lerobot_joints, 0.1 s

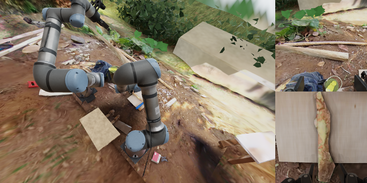R joints -29 -131 -115 -26 94 151, 355 80 53, -7 0 -100, -100 1 7, 46. L joints -44 -54 -111 -85 69 41, 380 391 610, 48 -1 -87, 1 -100 1, 87. Camera -111 -463 1264, 36 37 -86, 72 -70 0
{"right_j1.pos": -28.7, "right_j2.pos": -131.3, "right_j3.pos": -115.0, "right_j4.pos": -25.6, "right_j5.pos": 93.8, "right_j6.pos": 151.5, "right_grip.pos": 52, "left_j1.pos": -44.2, "left_j2.pos": -53.8, "left_j3.pos": -110.8, "left_j4.pos": -84.8, "left_j5.pos": 69.2, "left_j6.pos": 41.1, "left_grip.pos": 100}

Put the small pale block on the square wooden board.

{"right_j1.pos": -28.9, "right_j2.pos": -128.2, "right_j3.pos": -114.9, "right_j4.pos": -28.8, "right_j5.pos": 93.8, "right_j6.pos": 151.3, "right_grip.pos": 75, "left_j1.pos": -44.2, "left_j2.pos": -53.8, "left_j3.pos": -110.8, "left_j4.pos": -84.8, "left_j5.pos": 69.2, "left_j6.pos": 41.1, "left_grip.pos": 100}
